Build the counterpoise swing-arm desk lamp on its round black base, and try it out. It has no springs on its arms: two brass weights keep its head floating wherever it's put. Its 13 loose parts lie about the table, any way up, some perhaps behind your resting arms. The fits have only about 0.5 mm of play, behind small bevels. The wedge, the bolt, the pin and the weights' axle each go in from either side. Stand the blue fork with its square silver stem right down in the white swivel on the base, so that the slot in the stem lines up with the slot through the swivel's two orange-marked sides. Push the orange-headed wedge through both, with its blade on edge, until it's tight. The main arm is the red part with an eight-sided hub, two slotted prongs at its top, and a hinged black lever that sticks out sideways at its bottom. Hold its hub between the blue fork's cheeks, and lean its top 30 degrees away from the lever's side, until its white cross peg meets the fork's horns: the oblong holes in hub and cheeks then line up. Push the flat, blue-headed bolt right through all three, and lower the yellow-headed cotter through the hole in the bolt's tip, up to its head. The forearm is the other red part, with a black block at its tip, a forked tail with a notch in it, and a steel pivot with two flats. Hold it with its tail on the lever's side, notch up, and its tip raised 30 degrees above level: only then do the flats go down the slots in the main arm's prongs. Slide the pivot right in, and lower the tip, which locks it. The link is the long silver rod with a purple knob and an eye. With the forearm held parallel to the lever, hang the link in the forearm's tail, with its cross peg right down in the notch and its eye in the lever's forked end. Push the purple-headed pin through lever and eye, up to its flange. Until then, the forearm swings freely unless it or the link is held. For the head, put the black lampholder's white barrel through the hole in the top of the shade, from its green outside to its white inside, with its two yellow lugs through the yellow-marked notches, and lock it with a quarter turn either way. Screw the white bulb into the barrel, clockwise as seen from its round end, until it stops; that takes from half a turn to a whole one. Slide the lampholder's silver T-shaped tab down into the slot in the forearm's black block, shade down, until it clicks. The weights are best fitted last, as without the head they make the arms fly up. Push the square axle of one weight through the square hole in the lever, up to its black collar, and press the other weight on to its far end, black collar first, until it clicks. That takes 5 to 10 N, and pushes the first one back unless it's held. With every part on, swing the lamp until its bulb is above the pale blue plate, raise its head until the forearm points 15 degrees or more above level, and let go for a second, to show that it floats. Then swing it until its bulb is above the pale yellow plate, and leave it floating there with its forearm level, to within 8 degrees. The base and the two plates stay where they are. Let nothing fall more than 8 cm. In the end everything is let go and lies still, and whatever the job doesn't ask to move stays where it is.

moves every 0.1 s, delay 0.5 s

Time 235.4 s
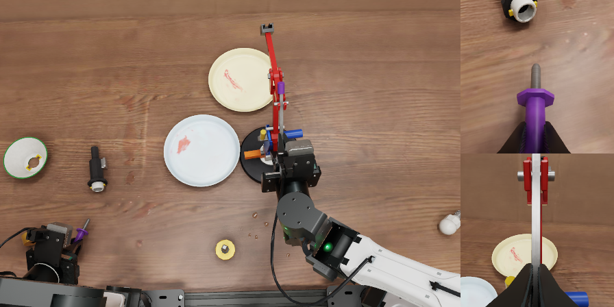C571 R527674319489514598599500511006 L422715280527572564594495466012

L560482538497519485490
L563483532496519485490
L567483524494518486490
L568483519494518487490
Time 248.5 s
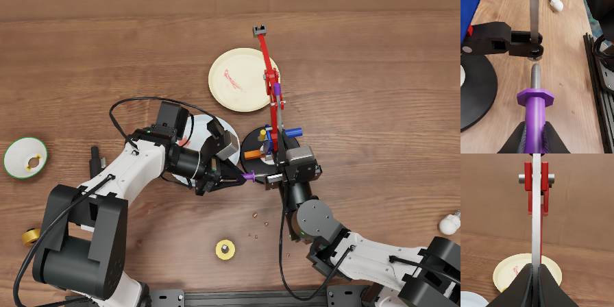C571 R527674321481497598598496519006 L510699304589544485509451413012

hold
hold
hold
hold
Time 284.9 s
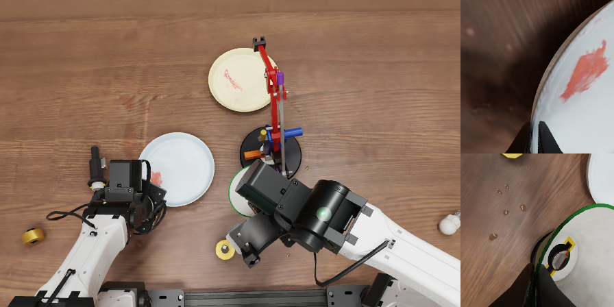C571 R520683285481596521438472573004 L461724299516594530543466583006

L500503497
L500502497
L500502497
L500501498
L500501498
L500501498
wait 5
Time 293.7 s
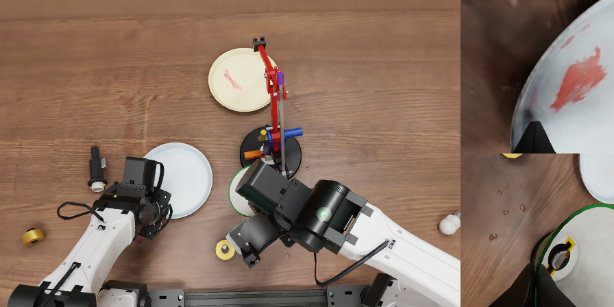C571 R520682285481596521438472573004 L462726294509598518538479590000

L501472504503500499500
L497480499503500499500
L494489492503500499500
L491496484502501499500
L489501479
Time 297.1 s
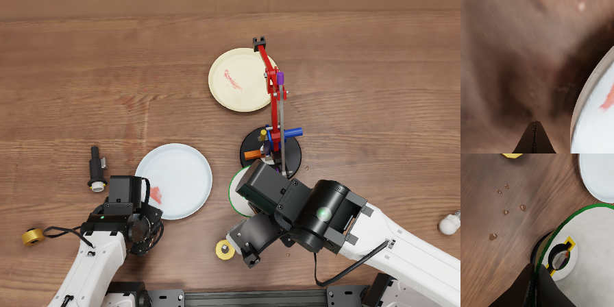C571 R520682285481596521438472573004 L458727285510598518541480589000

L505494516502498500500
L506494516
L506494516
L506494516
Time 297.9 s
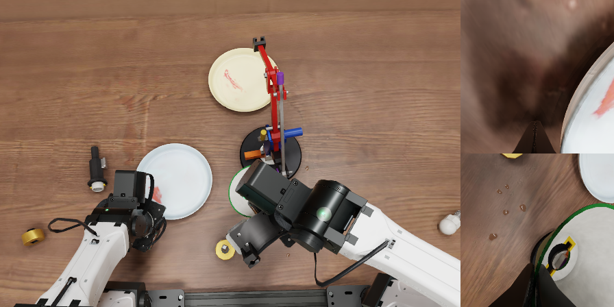C571 R520682285481596521438472573004 L459728288510598516540481589000

L504494514
L503494512
L502494511
L502494510
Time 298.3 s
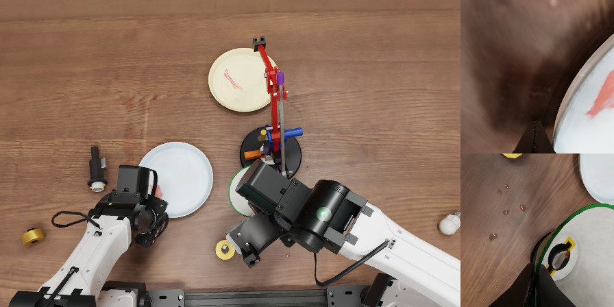C571 R520682285481596521438472573004 L460728290511598516540481590000

L502494510
L502494510
L501494509
L500496506
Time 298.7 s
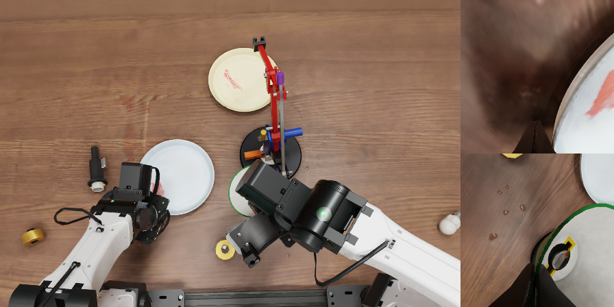C571 R520682285481596521438472573004 L461728291511598516540481590000

L500498503
hold
hold
hold
hold
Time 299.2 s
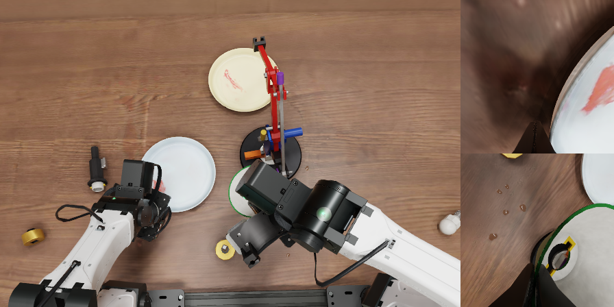C571 R520682285481596521438472573004 L462727293510598518540479589000

L497500493
L494500486499499500500
L494492485
L495487485
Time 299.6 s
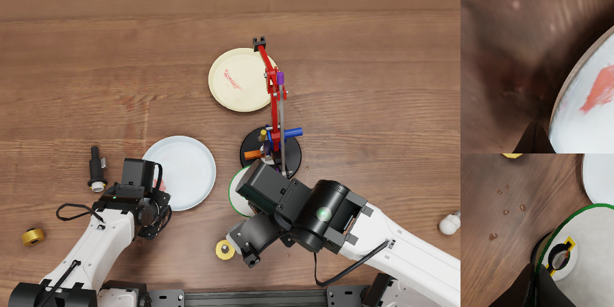C571 R520682285481596521438472573004 L461727294510598519539479590000

L495481489
L495474495
L496469501
L497470502503500499500
L497472502
L496473503502502499500
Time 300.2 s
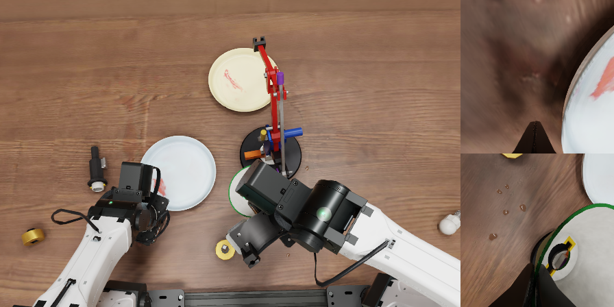C571 R520682285481596521438472573004 L461723289509598515539482590000

L487481513501508500500
L478489523499515500500
L469498531495524501500
L465502534494531501500
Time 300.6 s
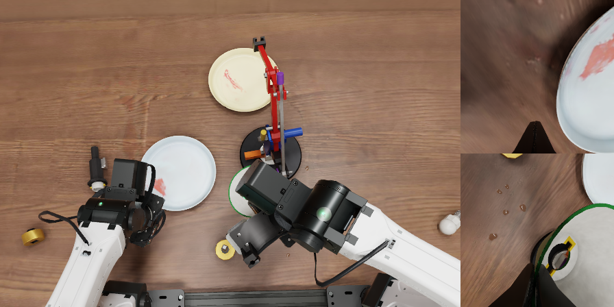C571 R520682285481596521438472573004 L460714289509598516539482590000

L462502537494536501500
L461501538495538501500
L461502538495538501540
L459502538495538501540
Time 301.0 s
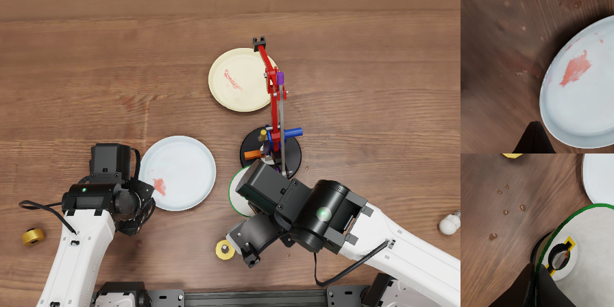C571 R520682285481596521438472573004 L453708296507599513544485588000

L458502538495537501524
L455503538494537502500
L456503535494535502500
L457504533495533502500
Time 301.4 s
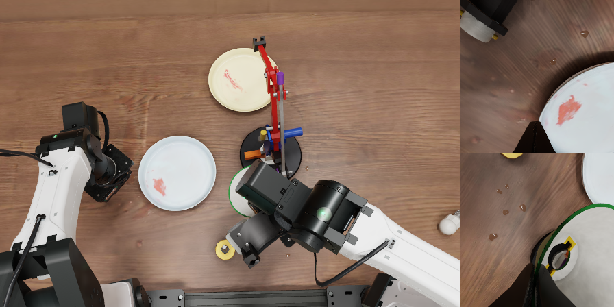C571 R520682285481596521438472573004 L440709310508600502570493571017

L467511522497525502500
L476518512498518501500
L487515501498511500500
L491509498499506500500
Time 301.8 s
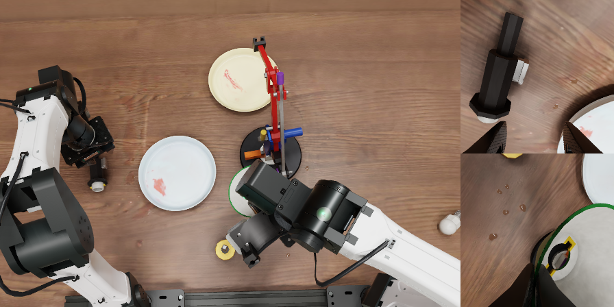C571 R520682285481596521438472573004 L429709323507600493588497548040

L492504498500503500500
L493503497
L494502497
L494502497
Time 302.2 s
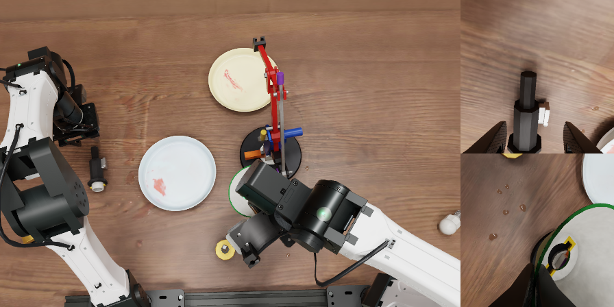C571 R520682285481596521438472573004 L421713331503599488597500526040

L495502497
L497502498
L499502499
L501502499
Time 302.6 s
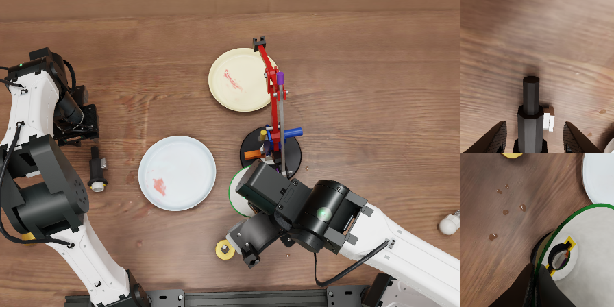C571 R520682285481596521438472573004 L420714331502599488597501523040

L501502499
L501502499
L501502499
L501502499
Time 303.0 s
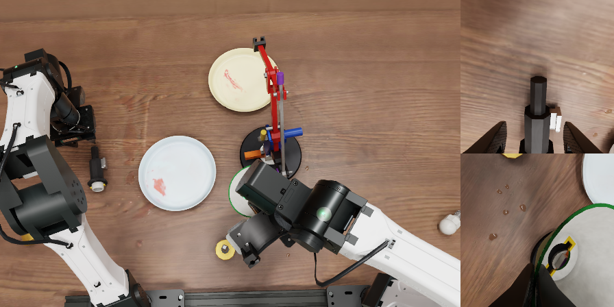C571 R520682285481596521438472573004 L419714331502599488597501522040

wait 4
L502513499
L503525498
L504533494
L504534492497501499500
L503525494
L502518495
L501509496
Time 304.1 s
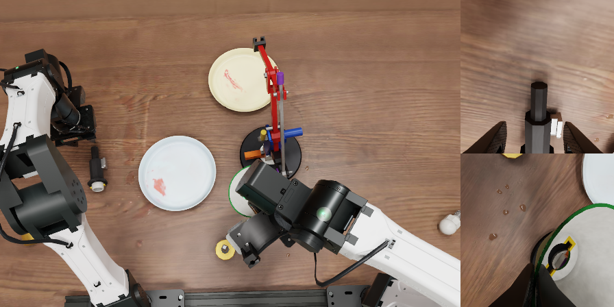C571 R520682285481596521438472573004 L418717332501600490598501522040

L501504497
L501502497
L501501498
L501501498
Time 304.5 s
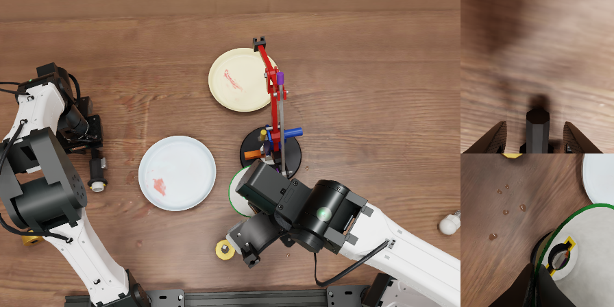C571 R520682285481596521438472573004 L419727330502599488598501522040

L501501497
L501501497
L501501498
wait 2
L500499500500499500460
L500499500500499500460
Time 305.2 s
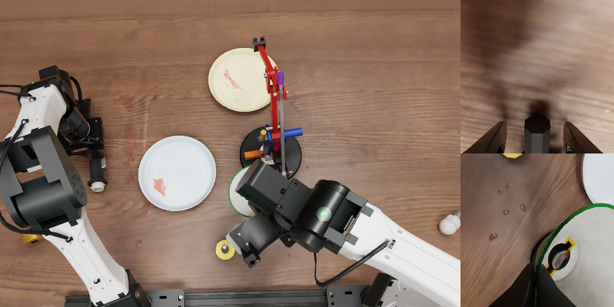C571 R520682285481596521438472573004 L419728330502599487598501521040

L500499501500499500484
L500499501500499500485
L500499501500499500485
L500500501500499500485
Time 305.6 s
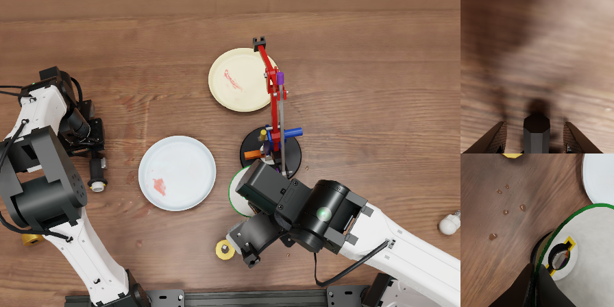C571 R520682285481596521438472573004 L419728329502599487598501521016

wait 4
R500500498497506505498 L500484501
R499499497495512510498 L500469500
R499499496493519515498 L516460495499493499490
R499501492490522517498 L531456492499486499490
R498503490487524519498 L540459488499480500490
R497503490485526520498 L547466488500479500490
R497504489485526520498 L549476481498478498490
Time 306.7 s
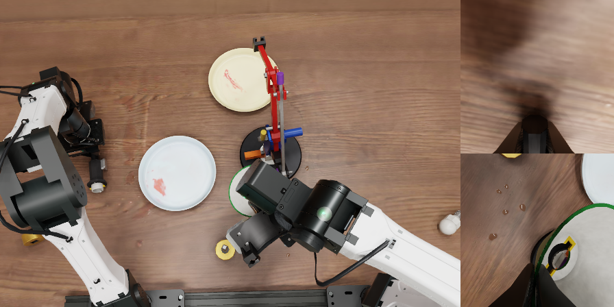C571 R519682286480595522440470575004 L420727328503599485598500522016

R497504489485525520498 L548482477496477497490
R498504489485524519498 L547482476496476497490
R498504490485524518498 L547481477496476498490
R497503490485523518498 L548481477496477498490
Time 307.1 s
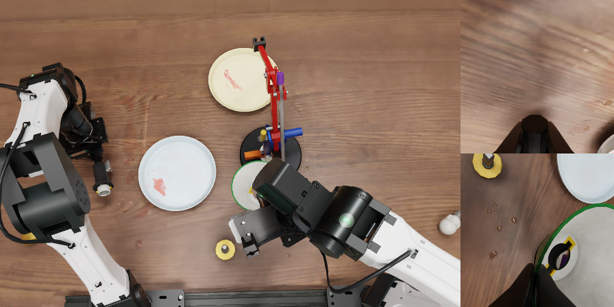C571 R519680286466591523467465588004 L429717323507597478593502537016

R497504490485522517498 L548482477495477497490
R498504491485522517498 L549482475495476497490
R498505491486522517498 L549482474495475496490
R498505492486522517498 L552482473494474496490
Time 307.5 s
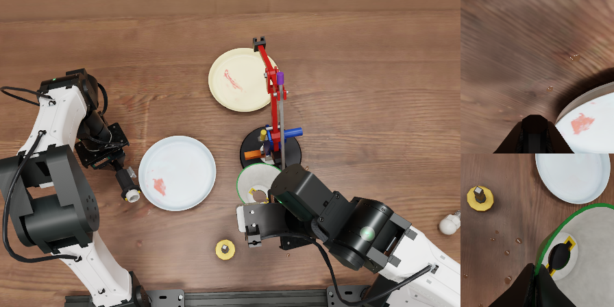C571 R518680284453584526496469595004 L442714315514595473583504556015

R498505492486522516498 L554482472493473496490
R498505492486522516498 L557482470492471495490
R499505493486523516498 L559481468492470495490
R500505495486524516498 L557482471492471495490
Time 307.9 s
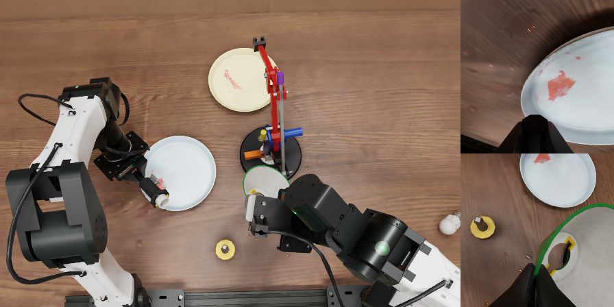C571 R518679284444577530523480595004 L455711307521593471569507572015

R500505496487525516498 L555482473492473495490
R500506497487526517498 L546484479494480495490
R501506499487527518498 L539485484496487496490
R502506500486530519498 L525489490497492497490
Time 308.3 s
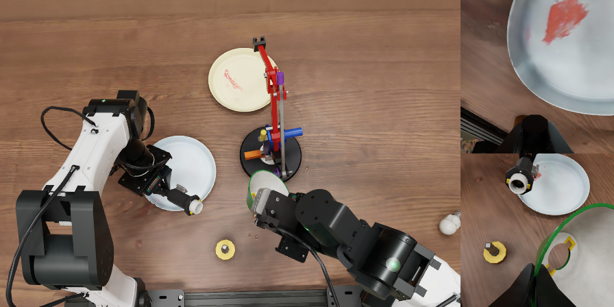C571 R517678281436569535544496589004 L471707298531590470549512586015

R503506501485531520498 L515492492498495498490
R503505502485533521498 L508493495500497498490
R505504503486534521498 L507494495501499497490
R505505504487531519498 L506494496502500497490
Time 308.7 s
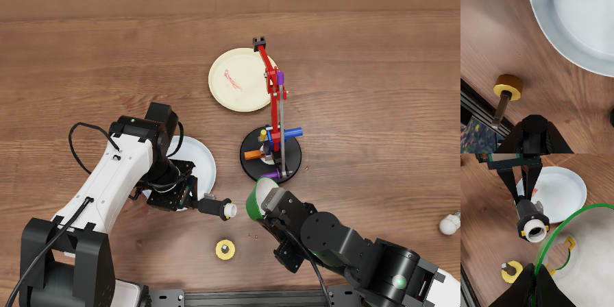C571 R516677280433561541560512579004 L484704292538588472533516593015

R506506506489529516498 L506494496502501497490
R506506507493521511498 L505495496501501498490
R505507506496514506498 L503497497
R504507505498508502498 L501499498
